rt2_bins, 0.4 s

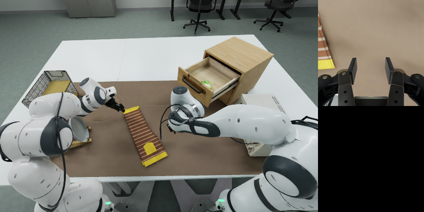R 373 -101 112, -4 -4 -100, 36 -93 2, 48. L 573 288 77, 12 -39 -92, -44 -85 30, 45. Camera -123 12 956, 64 0 -77, -2 -100 -2

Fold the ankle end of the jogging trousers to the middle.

0 128 127 128 127 127 127 114 134 123 127 150 128 89 107
